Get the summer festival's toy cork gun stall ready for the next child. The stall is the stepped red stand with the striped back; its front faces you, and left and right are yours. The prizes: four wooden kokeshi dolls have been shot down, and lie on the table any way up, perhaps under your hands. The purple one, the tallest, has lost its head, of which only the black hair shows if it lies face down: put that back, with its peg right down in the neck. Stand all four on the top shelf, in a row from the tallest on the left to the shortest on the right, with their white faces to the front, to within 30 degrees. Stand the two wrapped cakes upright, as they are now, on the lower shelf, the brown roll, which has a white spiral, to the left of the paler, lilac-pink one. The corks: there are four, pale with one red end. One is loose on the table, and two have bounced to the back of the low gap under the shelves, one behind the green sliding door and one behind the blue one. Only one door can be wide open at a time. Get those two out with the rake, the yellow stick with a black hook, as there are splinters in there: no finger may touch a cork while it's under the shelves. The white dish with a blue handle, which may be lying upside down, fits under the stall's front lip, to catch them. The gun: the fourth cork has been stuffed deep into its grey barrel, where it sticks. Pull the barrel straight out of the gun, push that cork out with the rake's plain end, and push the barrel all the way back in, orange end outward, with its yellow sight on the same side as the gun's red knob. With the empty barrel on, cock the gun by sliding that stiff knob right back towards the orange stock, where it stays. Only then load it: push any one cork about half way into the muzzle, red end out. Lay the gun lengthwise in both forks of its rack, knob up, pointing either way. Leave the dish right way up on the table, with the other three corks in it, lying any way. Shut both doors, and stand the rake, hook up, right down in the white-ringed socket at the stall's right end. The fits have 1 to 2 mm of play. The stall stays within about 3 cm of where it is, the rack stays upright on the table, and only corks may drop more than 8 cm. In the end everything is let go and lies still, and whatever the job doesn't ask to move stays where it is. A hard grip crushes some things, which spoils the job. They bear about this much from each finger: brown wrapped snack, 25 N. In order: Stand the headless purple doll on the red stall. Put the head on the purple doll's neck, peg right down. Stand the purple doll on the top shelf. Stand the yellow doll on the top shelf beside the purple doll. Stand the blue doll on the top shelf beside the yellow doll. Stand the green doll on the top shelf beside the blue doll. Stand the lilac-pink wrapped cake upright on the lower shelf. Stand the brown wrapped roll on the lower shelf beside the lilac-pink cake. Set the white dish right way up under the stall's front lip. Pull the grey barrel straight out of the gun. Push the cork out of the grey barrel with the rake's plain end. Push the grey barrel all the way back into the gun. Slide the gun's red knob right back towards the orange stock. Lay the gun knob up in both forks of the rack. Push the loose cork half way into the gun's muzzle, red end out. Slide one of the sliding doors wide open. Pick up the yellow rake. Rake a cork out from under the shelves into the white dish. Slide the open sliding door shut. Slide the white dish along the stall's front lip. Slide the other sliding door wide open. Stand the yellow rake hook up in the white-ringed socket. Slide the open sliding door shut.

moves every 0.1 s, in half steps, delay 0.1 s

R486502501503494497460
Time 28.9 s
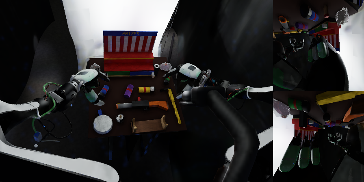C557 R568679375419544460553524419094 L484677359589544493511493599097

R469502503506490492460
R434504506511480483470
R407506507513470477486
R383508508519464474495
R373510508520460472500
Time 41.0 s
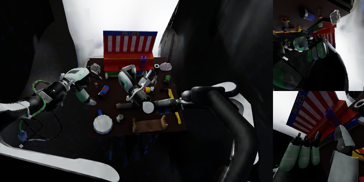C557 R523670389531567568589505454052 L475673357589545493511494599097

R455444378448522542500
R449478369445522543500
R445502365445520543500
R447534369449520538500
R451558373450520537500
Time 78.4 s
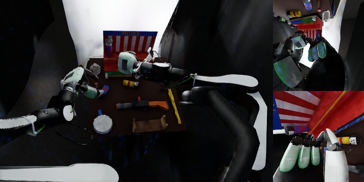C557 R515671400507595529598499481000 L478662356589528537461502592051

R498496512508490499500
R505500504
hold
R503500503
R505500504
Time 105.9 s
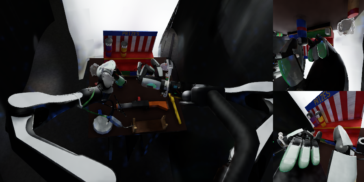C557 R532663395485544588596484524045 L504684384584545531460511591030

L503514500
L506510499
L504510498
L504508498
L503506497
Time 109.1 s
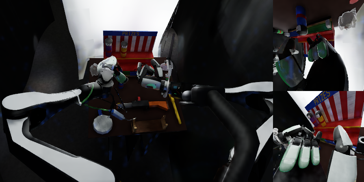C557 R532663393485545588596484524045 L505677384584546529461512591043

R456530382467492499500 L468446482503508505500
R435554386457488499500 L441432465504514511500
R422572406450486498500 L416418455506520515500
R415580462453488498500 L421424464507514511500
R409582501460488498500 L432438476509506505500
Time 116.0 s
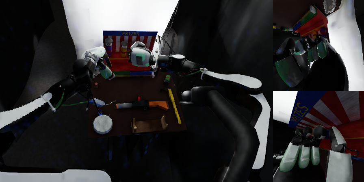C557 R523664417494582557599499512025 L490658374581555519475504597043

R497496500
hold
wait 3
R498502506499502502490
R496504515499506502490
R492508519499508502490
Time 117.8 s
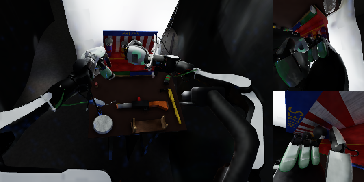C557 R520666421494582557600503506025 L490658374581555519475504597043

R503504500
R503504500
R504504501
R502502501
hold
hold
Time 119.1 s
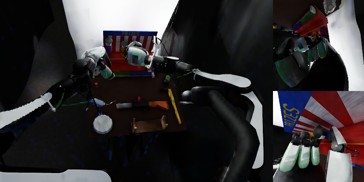C557 R520668421494582557600503506025 L490658374581555519475504597043

R507504498
R506504499
R504504501
R504504501
R504502501
R503502500
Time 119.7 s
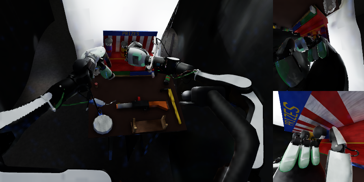C557 R520668420493582557600503507025 L490658374581555519475504597043

R503502500
hold
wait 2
R503502500500502500529
R502500501500502500529
R502502501500500500524
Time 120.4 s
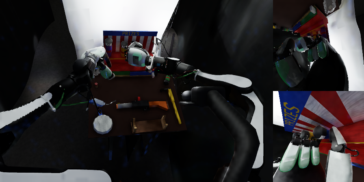C557 R521668420494582557600503506029 L490658374581555519475504597043

R499496502500500500514
R497496500502500501509
R497496500502500501507
R498498499499500502506
R498498499500500500505
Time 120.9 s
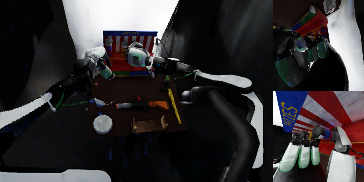C557 R521668420494582557600503506041 L490658374581555519475504597043

R500498500500500500505
R500500500500500500505
R500500500500500500505
R500500500500500500505
hold
R500498490
R501496480
R502494460
R506492445
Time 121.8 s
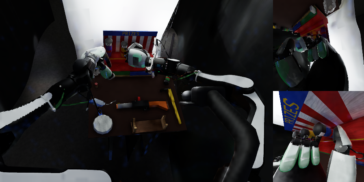C557 R521668419494582557600503506042 L490658374581555519475504597043

R510492446
R513496452
R541498466484508500500
R567502472473514501500
R605506475466522501500
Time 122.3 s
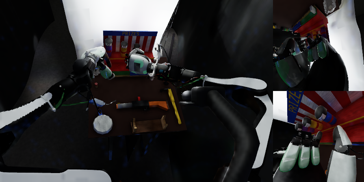C557 R522667407493584553600505505042 L490658374581555519475504597043

R631512472458528502500
R644528475456532500500
R644538478460530498500
R634556477460528498500
R627568477463524498500
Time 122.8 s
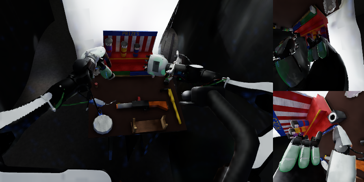C557 R550675398497599514598506480042 L490658374581555519475504597043

R595558482473518499500
R567546487480514499500
R533524494490508500500
R513508497
hold
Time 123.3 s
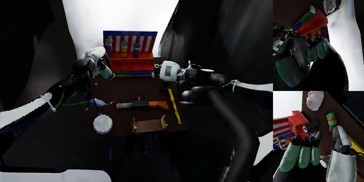C557 R566686394499600496595500467043 L490658374581555519475504597043

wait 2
R500514497
R500528497
R498538493
R492536494
R492532494
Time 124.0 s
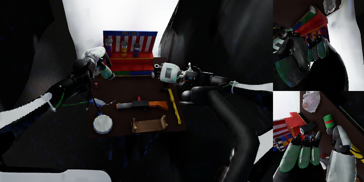C557 R567690394499600497594500467043 L490658374581555519475504597043

R491526495
R494524495497500500500
R494516498
R494516498
R494516498
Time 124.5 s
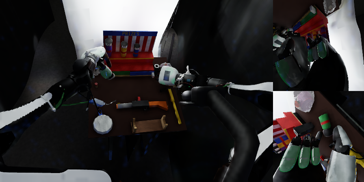C557 R567695394499600496594500467043 L490658374581555519475504597043

R495518496
R495514496
R494508498
R496504499
R496502499
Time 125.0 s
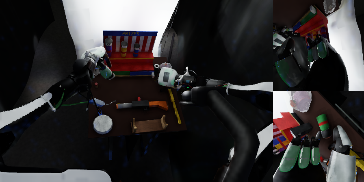C557 R567697394499600496594500467043 L490658374581555519475504597043

R496502499
R496502499
hold
hold
hold
hold
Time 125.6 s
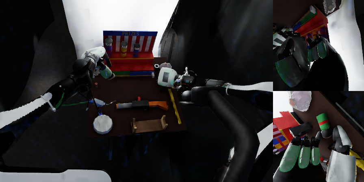C557 R566697393499600496594500467043 L490658374581555519475504597043

hold
R500500500500502500460 L505498494505504504500
R500500500500500500460 L510498485512508507500
R501500498499500502468 L520498472521518515500
R500500500500500500478 L525500463526526521500
R500500500500500500478 L527504460528528523500
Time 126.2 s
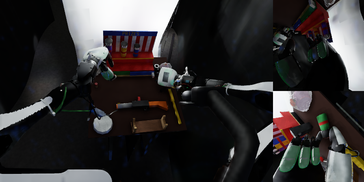C557 R566697394499600496594500467027 L493656372579558520482491598043

R501500498500500500478 L524506460527528524500
R500492500 L523510462530528527500
R503486500 L526510465533530526500
R502470501 L529512464539534531500
R503454503 L533514462542538534500
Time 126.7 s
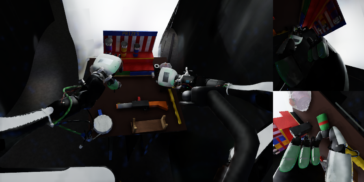C557 R567697393499600494594499467027 L501656364572568517512463592043

R500456503499502502490 L537516463543540532500
R498466499493502505490 L538518466544542531500
R490474490482504509490 L541520472547542531500
R481474482471504513490 L541524474547542531500
R471468479462504518490 L542526480544542531500
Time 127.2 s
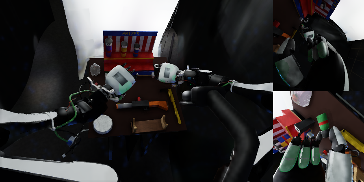C557 R564690389492598481593500464026 L510658356558578525554441560043

R465466477458506520490 L542528483544542531500
R460464473453508523490 L540530489546542529500
R449464464445506527490 L542532490546542529500
R444464457440506529490 L542536496547542531500
R444466457438506529490 L541538500547542531500
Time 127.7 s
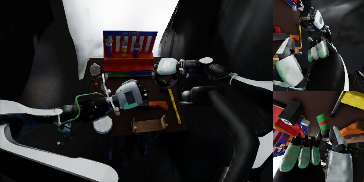C557 R555682379470575441589501455026 L519664352546580539584446509043

R444466455435506530490 L542540506547542531500
R444468455435508530490 L542538508547542531500
R443470453436508531490 L543540514546542529500
R443474449436508531490 L542542518546542529500
R457484458448504522490 L535534518535532521500
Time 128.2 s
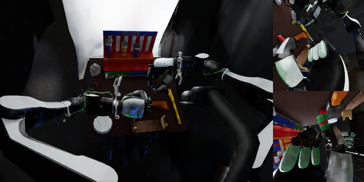C557 R542673368449522417585497447026 L527673353542572555589478460043

R470490468463502517490 L529524515524522515500
R483496483482502509490 L518512509511510506500
R492500494493500502490 L509504505
L504502501
hold
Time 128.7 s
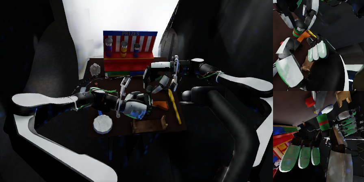C557 R537671363446499416584493446026 L531678355543568560585493447043

hold
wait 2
L505504509
L512506517496502502500
L517504524
L520500524
